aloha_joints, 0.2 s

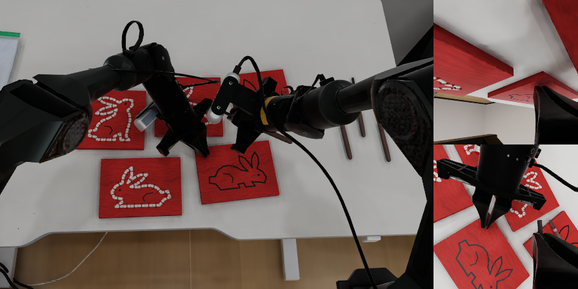R joints 21 120 -47 -47 -15 3, 354 -122 107, 38 34 -86, 87 -45 21, 7. L joints -33 162 -121 -40 66 -58, 314 -62 26, -44 -47 -76, 74 -67 -1, 0. Camera 0 -5 851, 37 -10 -92, -4 -100 9
[-0.583, 2.834, -2.113, -0.698, 1.149, -1.021, 0.00, 0.367, 2.103, -0.816, -0.819, -0.264, 0.052, 0.07]

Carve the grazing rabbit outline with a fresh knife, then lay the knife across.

[-0.586, 2.832, -2.100, -0.691, 1.128, -1.024, 0.00, 0.356, 2.120, -0.830, -1.143, -0.366, 0.184, 0.00]
